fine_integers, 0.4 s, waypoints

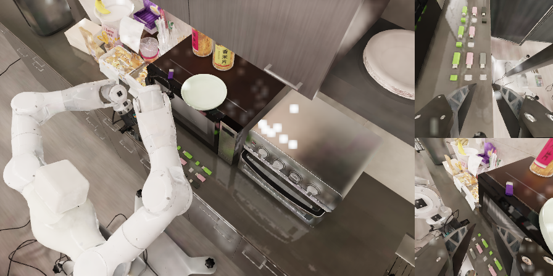R 523 175 307, 41 53 -74, 82 -57 4, 32. L 431 214 55, 2 -49 -87, -100 -3 0, 32. Camera 123 -486 1242, 37 35 -86, 69 -72 0
52263,17530,30674,-23629,-12683,-9402,3227,43065,21380,5543,19665,-19006,5177,3157

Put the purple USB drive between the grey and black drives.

57026,19017,33383,-24257,-10674,-10662,3318,43134,21504,6213,19686,-19000,5214,3272
